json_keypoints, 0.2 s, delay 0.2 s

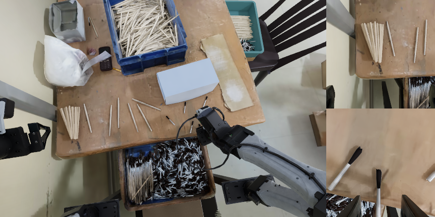R 255 -174 25, 32 8 -94, 26 -97 1, 41. L 276 359 295, 45 -1 -89, 1 -100 1, 98. Camera 150 12 760, 29 -4 -96, -15 -99 0
{"right": {"points": [216.7, -183.0, 138.4, 247.0, -144.5, 24.7, 262.8, -202.9, 25.2]}, "left": {"points": [222.3, 360.2, 402.0, 276.3, 300.1, 295.3, 275.7, 418.3, 294.0]}}

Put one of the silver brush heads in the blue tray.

{"right": {"points": [216.2, -183.7, 123.4, 246.7, -145.9, 9.7, 261.9, -203.4, 10.2]}}
